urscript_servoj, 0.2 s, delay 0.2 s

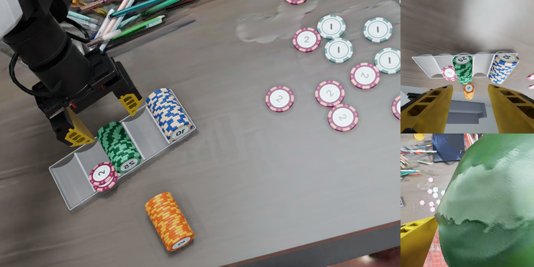R joints -14 77 98 -82 -5 -11, 279 -364 314, 47 -2 -88, -3 -100 1, 94. L joints -16 120 96 -80 11 -34, 321 184 80, -29 -12 -95, 32 -95 2, 58. Camera 8 -9 688, 39 12 -91, -20 -96 -21
servoj([-0.2393, 1.3524, 1.7086, -1.4382, -0.0894, -0.1953]) # right
rq_move(0) # right
servoj([-0.2825, 2.1021, 1.6816, -1.4015, 0.1891, -0.5847]) # left
rq_move(98) # left

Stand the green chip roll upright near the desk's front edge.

servoj([-0.2775, 2.1103, 1.6622, -1.4269, 0.1897, -0.5798]) # left
